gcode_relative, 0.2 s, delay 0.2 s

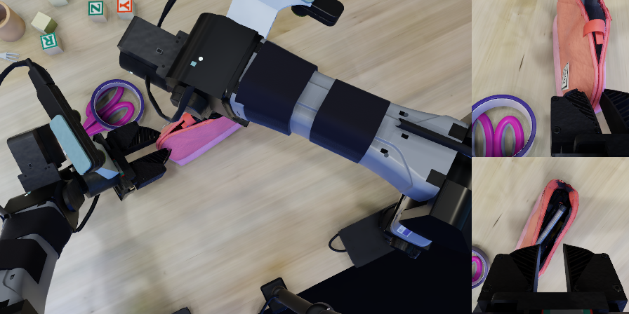R 315 -78 149, 20 -23 -95, -81 -58 -3, 31. L 304 58 64, 11 -88 -47, -99 -13 2, 22. Camera 149 -2 764, 11 -5 -99, -43 -90 0

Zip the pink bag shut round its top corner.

T1 G91 G1 X-0.6 Y9.1 Z0.8 A-0.5 B0.4 C8.2 S32.2
T2 G91 G1 X0.0 Y0.0 Z0.0 A0.0 B0.0 C0.0 S0.0
